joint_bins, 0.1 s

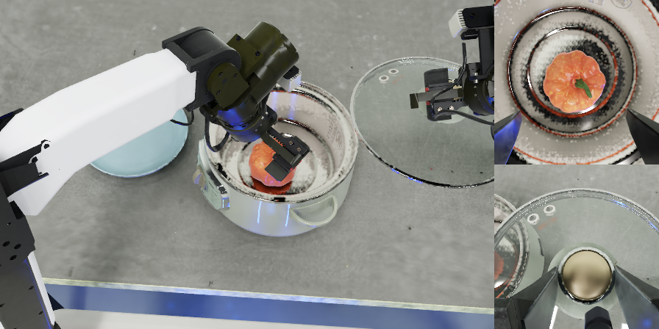R joints 15 73 80 -58 2 2, 324 -227 255, 59 13 -79, 21 -98 0, 45. L joints -45 101 92 -60 -2 -1, 296 15 158, 26 -23 -94, -68 -73 -1, 88. Camera -114 14 753, 53 3 -85, 6 -100 1

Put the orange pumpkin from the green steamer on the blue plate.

127 127 127 128 128 128 70 128 131 131 127 128 128 255
